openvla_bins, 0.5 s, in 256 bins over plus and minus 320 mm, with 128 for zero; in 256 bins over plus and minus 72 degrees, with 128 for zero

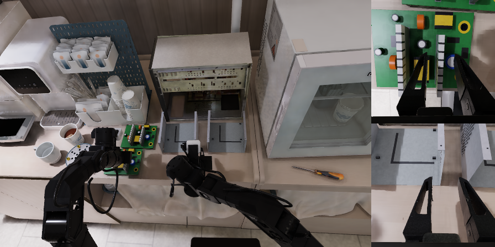R 39 99 864, 8 -49 87, 99 -3 -11, 30. L -228 126 905, 13 10 99, 99 -2 -12, 28. Camera 845, -12 -56 -82

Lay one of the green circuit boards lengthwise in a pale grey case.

128 128 128 128 128 128 75 128 129 130 128 129 128 0
